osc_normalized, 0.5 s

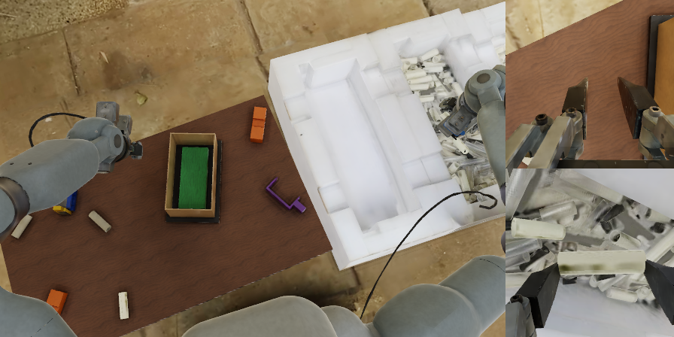R 449 -694 199, 15 -20 -97, 88 47 4, 69. L 578 165 285, 25 -8 -97, -31 -95 0, 27. Camera 98 -5 1447, 29 -9 -95, -29 -96 0

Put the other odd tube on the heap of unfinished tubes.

[0.035, -0.076, -0.159, -0.034, 0.013, 0.030, 0.45, 0.000, 0.000, 0.000, 0.000, 0.000, 0.000, 0.48]
